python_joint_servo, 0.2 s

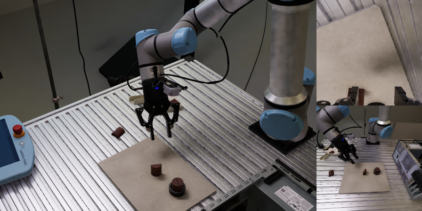R joints 28 -83 126 -108 -60 -136, 390 -171 78, 27 56 -78, -91 42 -1, 46. Camera 931 535 891, -47 -63 -62, -80 60 0
arm.servo_j([0.484, -1.444, 2.191, -1.884, -1.053, -2.371])
arm.gripper.move(0.046)

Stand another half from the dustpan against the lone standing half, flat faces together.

arm.servo_j([0.506, -1.535, 2.198, -2.012, -1.435, -2.662])
